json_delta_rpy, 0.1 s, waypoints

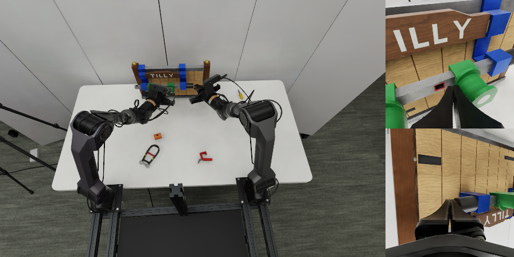R 479 -101 151, 83 48 -27, -50 86 0, 0. L 466 54 150, 84 -41 -34, -44 -90 1, 0. Camera -171 -48 936, 47 -2 -88, -5 -100 0

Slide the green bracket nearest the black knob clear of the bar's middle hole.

{"right": {"position": {"x": 0.9, "y": -1.5, "z": 2.7}, "rotation": {"roll": 0.4, "pitch": -0.4, "yaw": -0.5}}, "left": {"position": {"x": -2.1, "y": -4.6, "z": 0.9}, "rotation": {"roll": -0.2, "pitch": -0.7, "yaw": -0.8}}}
